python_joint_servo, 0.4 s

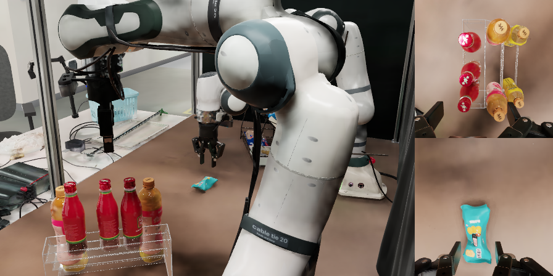R joints 15 14 9 -128 -5 142 125, 500 -301 111, 1 0 -100, -99 15 -1, 49. L joints -6 -12 -15 -112 -2 100 -57, 461 343 414, 0 0 -100, 60 -80 0, 87. Camera -147 1107 777, 39 -85 -34, -91 -42 0
right.servo_j([0.267, 0.246, 0.152, -2.229, -0.088, 2.472, 2.186])
right.gripper.move(0.049)
left.servo_j([-0.104, -0.213, -0.266, -1.950, -0.040, 1.742, -0.991])
left.gripper.move(0.087)

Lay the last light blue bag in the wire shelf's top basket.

right.servo_j([0.270, 0.350, 0.145, -2.171, -0.105, 2.504, 2.206])
